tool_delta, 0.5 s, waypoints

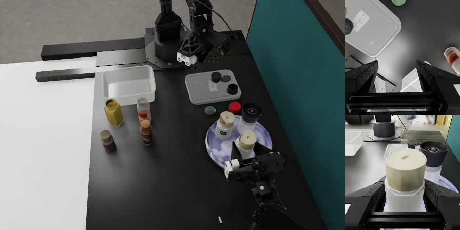R 205 692 402, -18 11 98, 98 -1 19, 49. L 77 631 666, 1 100 -3, -61 -2 -79, 58. Camera 815, 0 81 59, 100 0 0

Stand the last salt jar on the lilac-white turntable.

R496575523505499501457 L500424539501496541501
